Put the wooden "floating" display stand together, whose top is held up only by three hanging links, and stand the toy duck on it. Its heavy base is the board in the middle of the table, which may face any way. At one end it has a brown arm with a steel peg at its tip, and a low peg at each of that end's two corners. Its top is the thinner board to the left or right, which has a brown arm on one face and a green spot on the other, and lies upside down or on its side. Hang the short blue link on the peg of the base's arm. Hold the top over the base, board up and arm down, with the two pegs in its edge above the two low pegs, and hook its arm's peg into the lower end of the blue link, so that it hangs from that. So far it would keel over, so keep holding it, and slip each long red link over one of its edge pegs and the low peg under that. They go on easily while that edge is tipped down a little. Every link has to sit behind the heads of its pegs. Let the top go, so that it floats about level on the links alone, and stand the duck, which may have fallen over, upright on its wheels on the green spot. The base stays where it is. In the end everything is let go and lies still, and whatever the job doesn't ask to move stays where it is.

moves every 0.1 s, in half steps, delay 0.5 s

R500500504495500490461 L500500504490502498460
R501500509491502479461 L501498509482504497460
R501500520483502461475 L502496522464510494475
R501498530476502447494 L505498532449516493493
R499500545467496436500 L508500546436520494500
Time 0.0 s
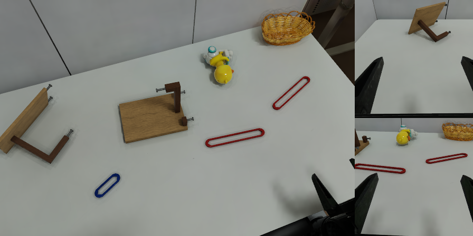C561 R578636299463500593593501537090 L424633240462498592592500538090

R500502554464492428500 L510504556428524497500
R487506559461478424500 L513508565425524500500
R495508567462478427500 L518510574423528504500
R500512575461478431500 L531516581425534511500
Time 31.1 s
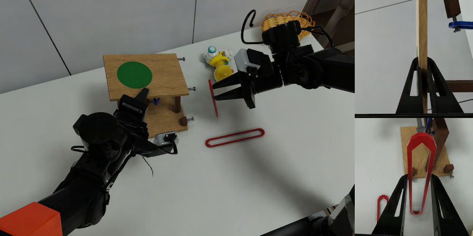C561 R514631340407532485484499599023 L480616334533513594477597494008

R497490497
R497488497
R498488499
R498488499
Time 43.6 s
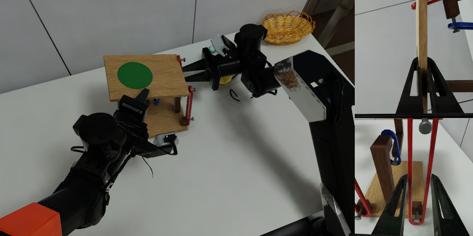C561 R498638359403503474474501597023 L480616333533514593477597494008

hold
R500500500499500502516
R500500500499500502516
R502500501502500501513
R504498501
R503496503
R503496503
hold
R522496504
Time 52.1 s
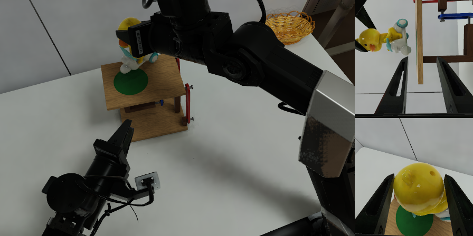C561 R471592349425537555566531569053 L473619314535501593499600499033

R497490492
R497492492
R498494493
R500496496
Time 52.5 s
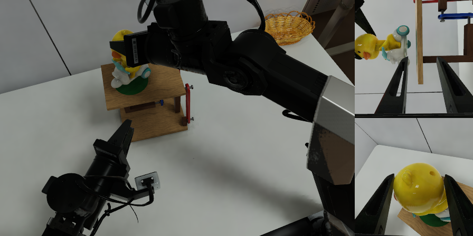C561 R470592343423538551564540566053 L473619314535501593499600499033

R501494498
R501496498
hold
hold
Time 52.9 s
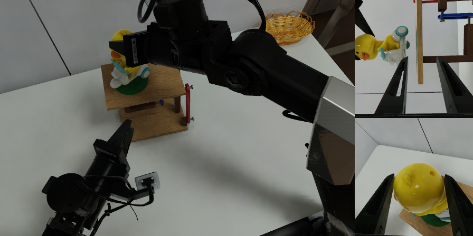C561 R470592342422538551563541566053 L473619314535501593499600499033

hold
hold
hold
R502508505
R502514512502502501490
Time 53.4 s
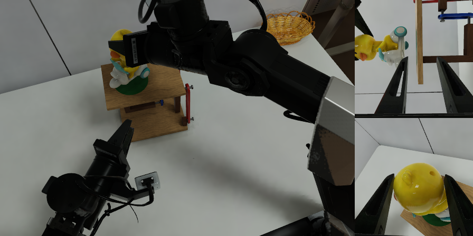C561 R470591342422537551562541567053 L473619314535501593499600499033

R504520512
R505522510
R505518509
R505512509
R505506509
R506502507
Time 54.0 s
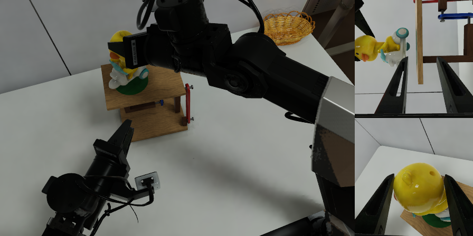C561 R469592342421536550562541567053 L473619314535501593499600499033

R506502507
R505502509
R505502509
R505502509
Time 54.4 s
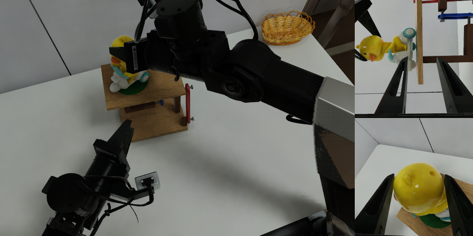C561 R469595342421536550562541567053 L473619314535501593499600499033

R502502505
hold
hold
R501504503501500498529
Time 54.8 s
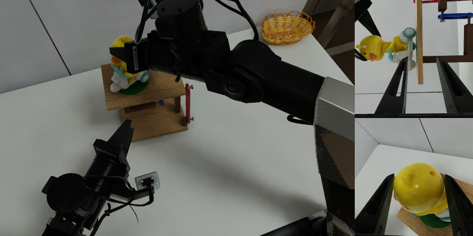C561 R469595343422536551562541567053 L473619314535501593499600499033

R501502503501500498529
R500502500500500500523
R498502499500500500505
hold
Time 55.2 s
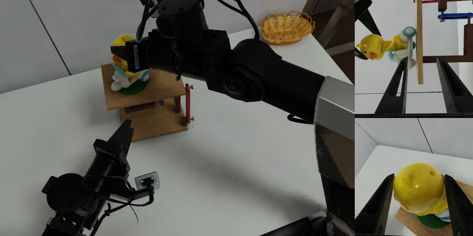C561 R470595343422536551562541567053 L473619314535501593499600499033

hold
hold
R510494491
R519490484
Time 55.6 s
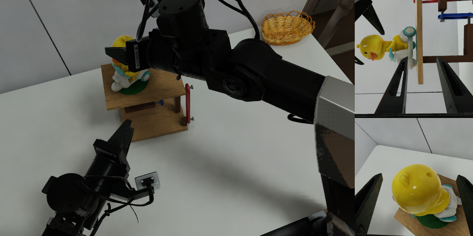C561 R470595343422536551562540567080 L473619314535501593499600499033

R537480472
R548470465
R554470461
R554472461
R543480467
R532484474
